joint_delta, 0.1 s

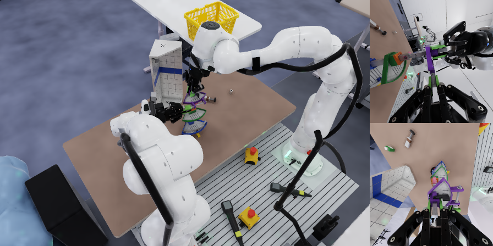R joints 31 -1 13 -103 4 114 144, 423 22 296, 9 16 -98, -99 15 -6, 25. L joints -9 -5 1 -139 -83 83 51, 364 83 271, -31 -95 0, -6 2 100, 14. Camera -274 578 1171, 50 -38 -78, -60 -80 0

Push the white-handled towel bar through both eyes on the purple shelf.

R500500500500500500500475 L497501496501495505499486
